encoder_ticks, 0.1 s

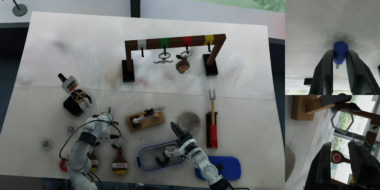R joints -21 -50 25 -16 -49 -3 15, 350 -90 114, 79 54 -28, 11 32 94, 24. L joints -75 46 -65 42 79 -52 -22, 398 188 14, 42 -1 -91, 2 100 0, 16. Camera 73 27 1132, 37 1 -93, 6 -100 1
1808,1475,2337,1863,1487,2013,2219,24,1193,2573,1312,2523,2944,1457,1796,16

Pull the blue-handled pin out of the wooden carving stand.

1759,1503,2367,1903,1415,1983,2194,24,1194,2577,1313,2529,2942,1457,1795,35
